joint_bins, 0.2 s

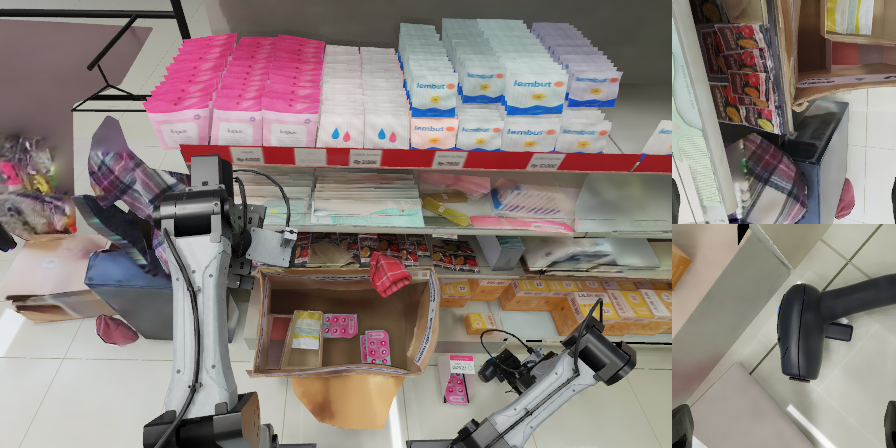R joints -57 155 55 34 -18 -1, 244 -485 183, 47 -16 -87, -72 -64 -27, 88. L joints 7 89 113 -90 8 104, 312 213 735, 41 -9 -91, -90 13 -42, 98. Camera -59 73 1268, 63 -3 -77, -3 -100 2

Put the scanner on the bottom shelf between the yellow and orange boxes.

129 138 138 123 132 132 228 128 128 128 128 128 128 255
